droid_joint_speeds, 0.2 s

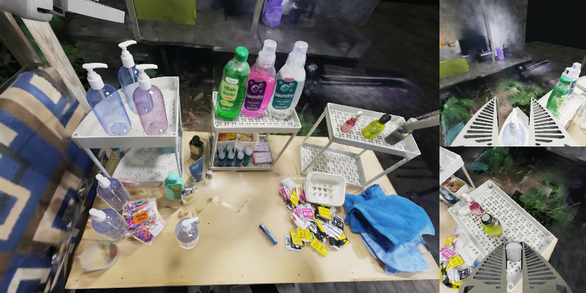R joints 8 -75 -70 -80 36 -60 57, 601 -475 328, 37 21 -90, 48 -88 0, 30. L joints -5 68 48 -63 -45 37 -64, 719 397 563, 69 -56 -46, -63 -77 0, 65. Camera 248 234 753, 56 -14 -82, -11 -99 10

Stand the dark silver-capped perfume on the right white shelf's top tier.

[-0.03, 0.01, 0.01, 0.02, 0.01, 0.03, -0.02, 1.00, 0.00, 0.00, 0.00, 0.00, 0.00, 0.00, 0.00, 0.45]
